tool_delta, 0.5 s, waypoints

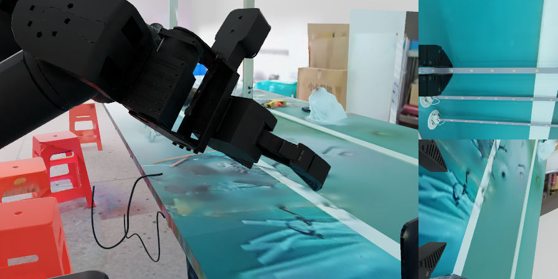R 114 186 499, 58 60 54, 67 1 -74, 108. L -186 304 1388, 2 92 -40, 34 -38 -86, 9. Camera 340, 0 26 97, 100 0 0

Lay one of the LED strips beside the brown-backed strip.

L502496509500500500491
